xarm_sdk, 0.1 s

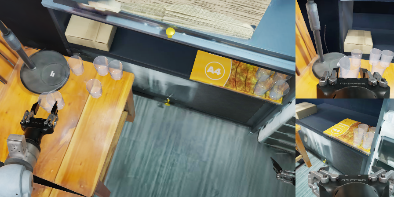R 295 -339 128, 78 19 -60, 26 -97 2, 104. L 503 355 137, 86 -18 -48, -20 -98 0, 48. Camera 124 84 1196, 33 -3 -95, -9 -100 0
right.set_servo_cartesian([295.3, -339.4, 128.0, 177.7, -53.3, 16.8])
right.set_gripper_position(850)
left.set_servo_cartesian([502.8, 355.1, 137.0, -179.8, -61.6, -11.7])
left.set_gripper_position(394)

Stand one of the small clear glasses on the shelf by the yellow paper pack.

left.set_servo_cartesian([506.7, 317.5, 139.7, -179.4, -62.1, -14.1])
left.set_gripper_position(243)
